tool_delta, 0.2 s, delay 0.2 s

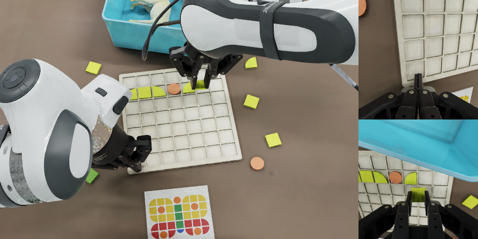R 41 812 498, -10 98 -15, 98 12 12, 23. L -78 841 338, 36 93 4, 93 -36 9, 0. Camera 860, 0 89 46, 100 0 0

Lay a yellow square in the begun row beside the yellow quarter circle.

R513508512497501503477 L494498509499500499501
